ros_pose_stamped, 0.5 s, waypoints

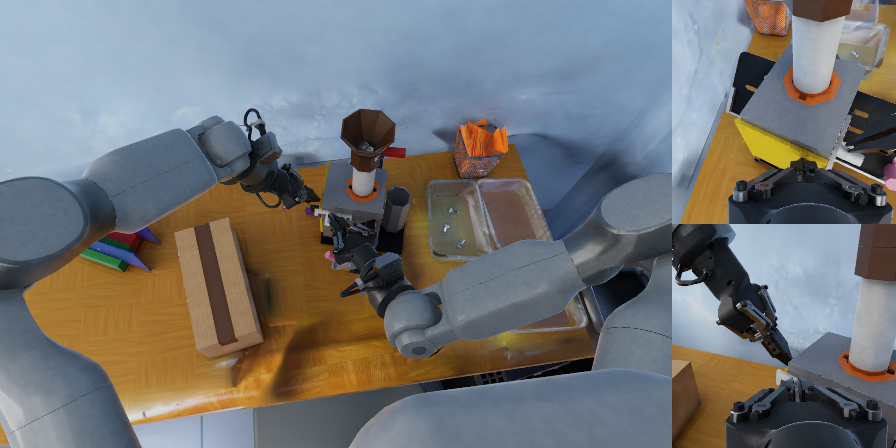R 524 -11 165, 86 35 -37, 37 -93 0, 7. L 576 12 151, 10 -56 -82, -99 -16 0, 0. Camera 103 34 990, 44 -6 -90, -13 -99 0
right_pose: {position: {x: 0.5238, y: -0.0113, z: 0.1648}, orientation: {x: -0.813, y: -0.156, z: -0.550, w: 0.107}}
right_gripper: {position: 0.0075}
left_pose: {position: {x: 0.5756, y: 0.0121, z: 0.1506}, orientation: {x: 0.728, y: -0.617, z: 0.229, w: 0.193}}
left_gripper: {position: 0.0000}

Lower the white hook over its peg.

right_pose: {position: {x: 0.5248, y: -0.0067, z: 0.1614}, orientation: {x: -0.813, y: -0.156, z: -0.550, w: 0.108}}
right_gripper: {position: 0.0076}
